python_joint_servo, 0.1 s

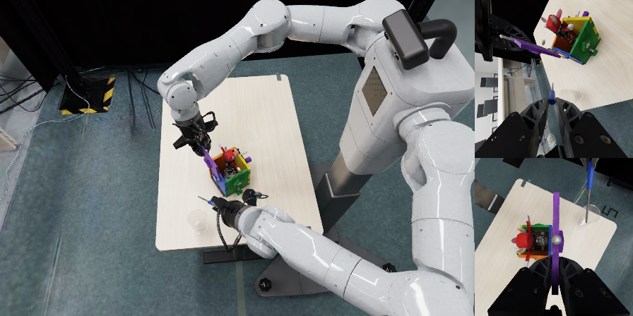R joints -2 -75 -11 -52 23 4 82, 496 -51 232, -19 19 -96, 88 47 -9, 7. L joints 7 -21 17 -109 0 -1 -21, 467 138 232, 49 -55 -67, -62 32 -71, 10. Camera 428 470 1071, -4 -50 -86, -100 9 0
right.servo_j([-0.040, -1.307, -0.185, -0.903, 0.401, 0.077, 1.423])
right.gripper.move(0.007)
left.servo_j([0.125, -0.365, 0.295, -1.903, 0.008, -0.009, -0.374])
left.gripper.move(0.010)

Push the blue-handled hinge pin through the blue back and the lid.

right.gripper.move(0.000)
left.servo_j([0.167, -0.332, 0.287, -1.890, -0.121, -0.045, -0.309])
left.gripper.move(0.000)
